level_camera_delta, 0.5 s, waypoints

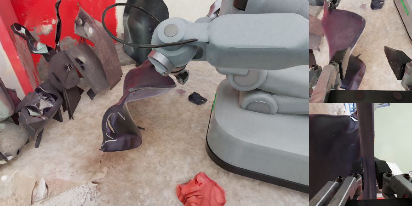R -20 527 1029, -59 11 -80, -13 -99 -4, 17. L 66 353 624, 8 68 73, 80 39 -45, 54. Camera 849, 0 60 80, 100 0 0

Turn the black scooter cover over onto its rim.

R551527515499501503483 L493476500492521511501
